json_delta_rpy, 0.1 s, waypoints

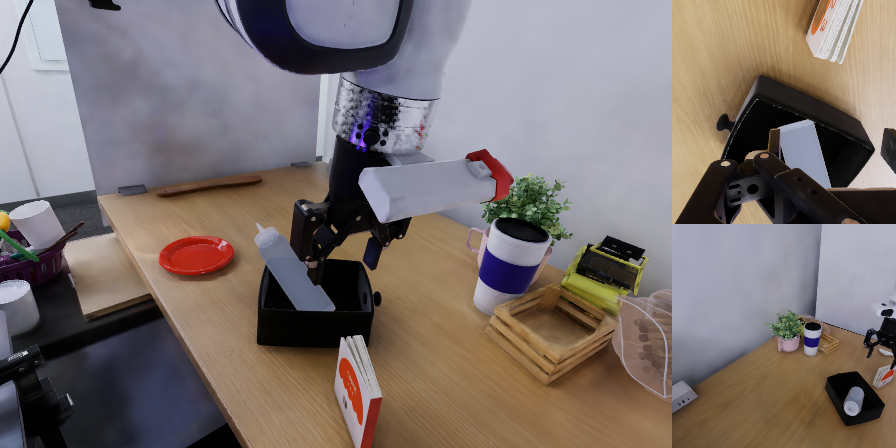R 506 -36 159, 2 15 -99, -98 20 1, 75. Camera 246 -275 399, 63 63 -45, 74 -67 9

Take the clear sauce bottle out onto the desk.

{"arm": {"position": {"x": 24.5, "y": 71.7, "z": -2.6}, "rotation": {"roll": 6.8, "pitch": -1.2, "yaw": 14.7}, "grip": 0.85}}
